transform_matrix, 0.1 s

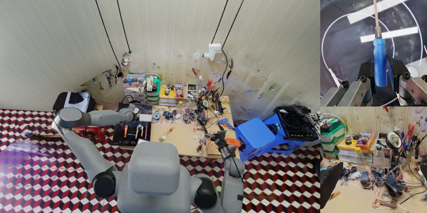R 421 -334 325, 93 26 -27, 26 -97 -4, 100. L 527 206 137, 38 -7 -92, -30 -95 -5, 16. Camera -89 -25 1337, 53 4 -85, 7 -100 0
right matrix: 0.272 0.259 0.927 0.421 0.035 -0.965 0.259 -0.334 0.962 -0.038 -0.272 0.325; gripper: 0.100
left matrix: 0.876 -0.298 0.380 0.527 -0.294 -0.953 -0.071 0.206 0.383 -0.050 -0.922 0.137; gripper: 0.016

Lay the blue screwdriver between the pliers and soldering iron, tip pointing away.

left matrix: 0.919 -0.112 0.378 0.458 -0.109 -0.994 -0.028 0.219 0.379 -0.015 -0.925 0.128; gripper: 0.000
